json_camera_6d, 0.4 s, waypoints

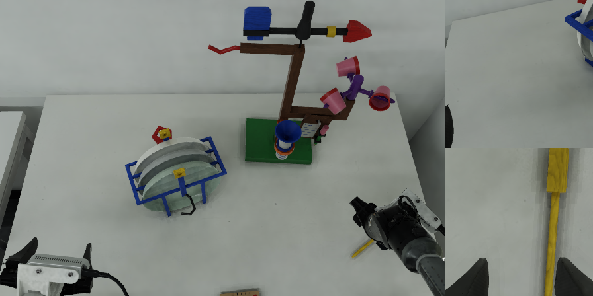R 328 174 872, 18 23 96, 63 72 -29, 41. L -291 183 716, -1 -56 83, 98 14 11, 88. Camera 912, 0 -50 -87
{"right": {"position": [0.328, 0.174, 0.872], "rotation": [0.756, -0.655, 0.014, 0.630, 0.721, -0.288], "gripper": 0.041}, "left": {"position": [-0.291, 0.183, 0.716], "rotation": [0.181, -0.814, -0.551, 0.983, 0.142, 0.112], "gripper": 0.088}}

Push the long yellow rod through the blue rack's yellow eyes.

{"right": {"position": [0.340, 0.189, 0.868], "rotation": [0.768, -0.640, 0.016, 0.597, 0.707, -0.379], "gripper": 0.040}, "left": {"position": [-0.295, 0.173, 0.709], "rotation": [0.074, -0.771, -0.632, 0.997, 0.039, 0.070], "gripper": 0.089}}
